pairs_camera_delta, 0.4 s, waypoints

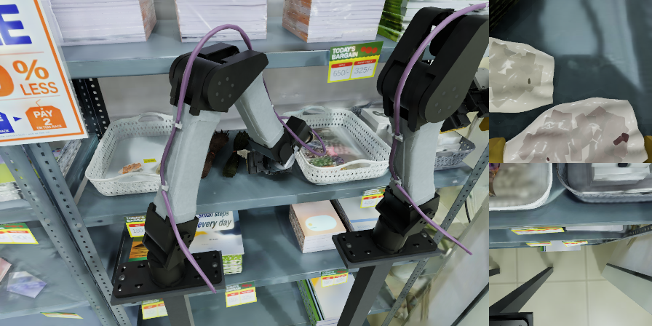R 462 -77 607, -7 44 90, 99 -8 11, 93. L 65 2 860, -14 8 99, 99 -5 14, 69. Camera 521, 0 -81 -59

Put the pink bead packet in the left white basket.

R: position x=+0 y=+0 z=+0 rotation rx=+0.0 ry=+0.0 rz=+0.0 | L: position x=+3 y=-7 z=-1 rotation rx=+1.2 ry=+0.5 rz=-1.1 grip=-2
